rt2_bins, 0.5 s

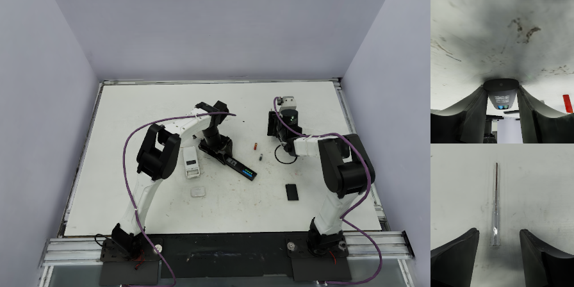R 466 -238 49, 86 0 -50, 0 -100 1, 51. L 339 -17 13, -14 -20 -97, 78 -62 2, 40. Camera -170 19 950, 52 0 -85, -2 -100 -2

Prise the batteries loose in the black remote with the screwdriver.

0 147 130 120 128 118 127 143 128 128 128 128 129 128 186
